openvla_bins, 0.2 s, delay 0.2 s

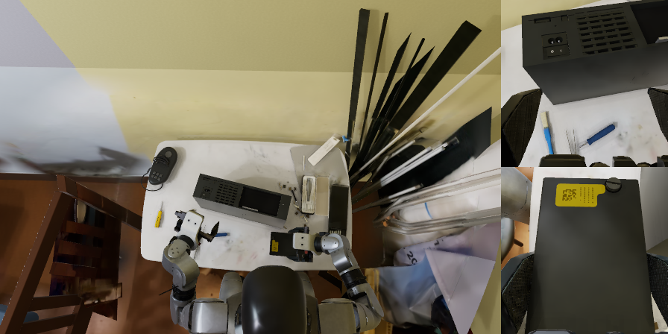R 131 257 1075, -73 16 67, 9 -94 32, 75. L -136 152 981, 35 -47 81, 90 40 -16, 82. Camera 1193, -1 -33 -94

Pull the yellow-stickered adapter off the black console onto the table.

128 131 137 128 128 128 185 128 128 128 128 128 128 255
